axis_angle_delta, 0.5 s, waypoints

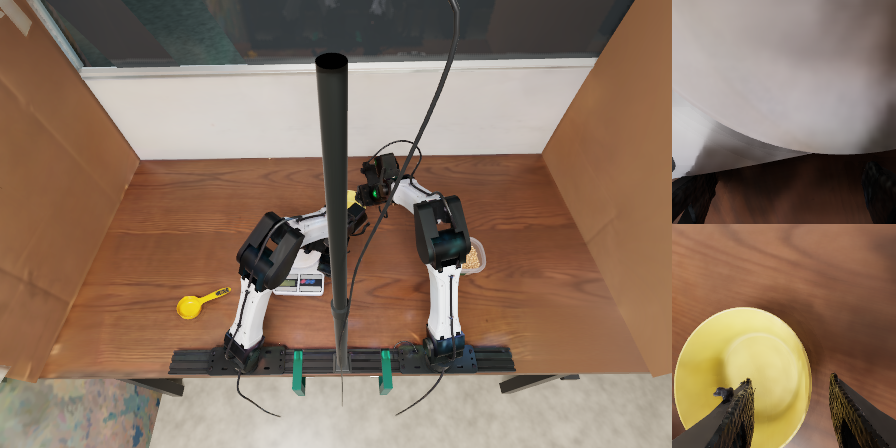R 508 -82 74, 46 38 -80, 32 -91 -25, 44. L 294 27 17, 4 11 -99, 96 -28 1, 90. Camera -193 4 959, 56 1 -83, 0 -100 -1

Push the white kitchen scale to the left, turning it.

right position: 0.0 0.0 0.0; rotation: 0.17 -0.98 0.06 0.1; gripper: 4.4
left position: -2.3 7.7 0.3; rotation: 0.14 0.11 -0.98 10.2; gripper: 9.0
